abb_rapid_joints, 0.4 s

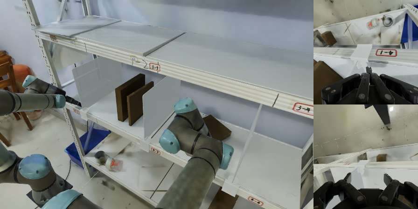R joints 89 -108 118 -110 -119 7, 394 -351 94, 13 -47 -87, 20 87 -44, 88. L joints 119 -95 129 -149 -131 30, 422 539 31, 58 -41 -70, 26 91 -32, 0. Camera -161 -411 778, 68 43 -60, 53 -85 0
T_ROB_R: MoveAbsJ [89.4,-107.6,118.1,-110.4,-118.7,7.2], vmax, fine, tool0;
T_ROB_R: g_MoveTo 87.6;
T_ROB_L: MoveAbsJ [119.2,-94.8,129.2,-148.7,-130.6,29.6], vmax, fine, tool0;
T_ROB_L: g_MoveTo 0.2;

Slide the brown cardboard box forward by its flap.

T_ROB_R: MoveAbsJ [89.9,-86.8,103.5,-128.9,-115.5,17.5], vmax, fine, tool0;
T_ROB_L: g_MoveTo 0.0;
